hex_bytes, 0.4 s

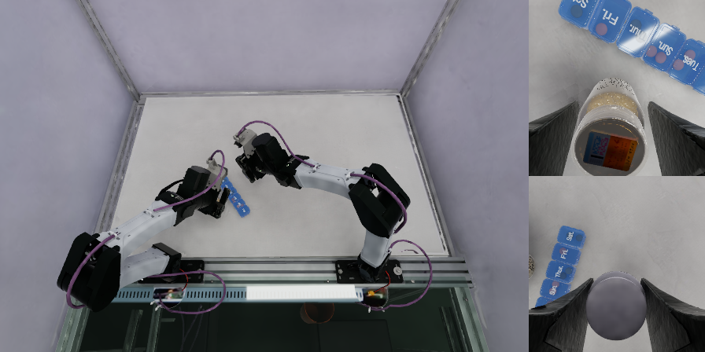R -72 841 504, -62 58 53, 64 -1 76, 48. L -192 907 400, 29 80 52, 88 0 -48, 70. Camera 941, -2 87 49, 100 2 0

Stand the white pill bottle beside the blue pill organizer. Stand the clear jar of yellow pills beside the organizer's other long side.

6BC7A38FA82C7EE7EC9738BA80932E7FE8217FB33B
